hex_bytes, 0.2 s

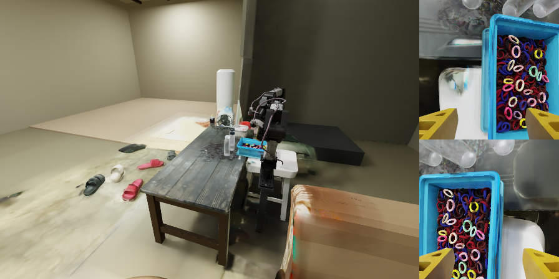R 350 425 1280, -49 86 -15, 29 32 90, 51. L 315 423 1047, -38 82 43, 32 -32 89, 50. Camera 1025, 0 39 92, 100 0 0

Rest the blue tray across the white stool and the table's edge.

done
